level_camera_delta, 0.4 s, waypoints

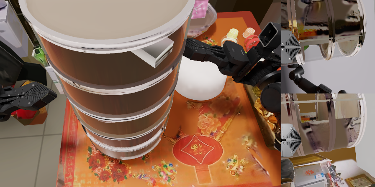R 102 412 411, -96 -28 4, 0 14 99, 0. L -202 413 266, 96 -29 -2, 1 13 -99, 0. Camera 762, 0 84 54, 100 0 0

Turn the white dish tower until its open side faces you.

R470500521488504498500 L528500474513505502501
